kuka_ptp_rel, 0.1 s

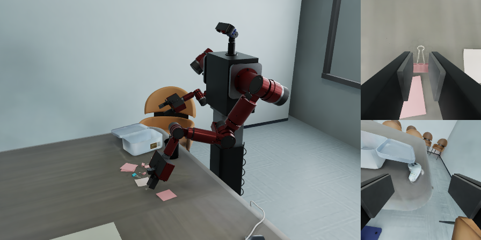R joints 51 -93 77 117 -50 -16 -155, 284 -429 139, 92 0 -38, 11 -96 27, 78. L joints -116 -105 98 -78 18 76 -14, 593 381 57, 49 3 -87, 6 -100 0, 19. Camera 939 1740 890, -32 -88 -34, -94 34 0

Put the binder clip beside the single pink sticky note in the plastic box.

L: PTP_REL {A1 0.01, A2 0.01, A3 -0.01, A4 0.14, A5 -0.01, A6 -0.15, A7 -0.03}
L: GRIP(0.0)
